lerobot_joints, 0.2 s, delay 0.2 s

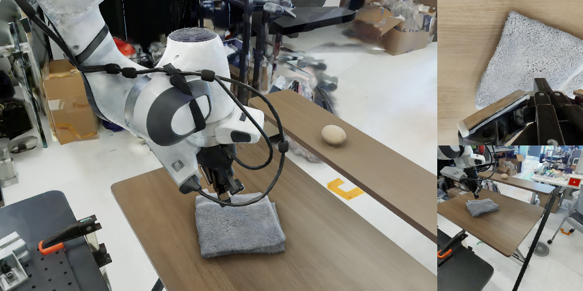R joints 2 32 4 -125 -14 166 17, 590 80 103, 16 1 -99, -2 100 1, 0. Camera 288 -429 625, 41 72 -55, 87 -49 0
{"j1.pos": 2.0, "j2.pos": 32.1, "j3.pos": 4.0, "j4.pos": -124.5, "j5.pos": -13.7, "j6.pos": 166.2, "j7.pos": 17.1, "grip.pos": 0}

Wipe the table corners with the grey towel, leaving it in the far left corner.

{"j1.pos": 3.1, "j2.pos": 32.6, "j3.pos": 3.0, "j4.pos": -122.9, "j5.pos": -14.3, "j6.pos": 165.3, "j7.pos": 18.9, "grip.pos": 0}
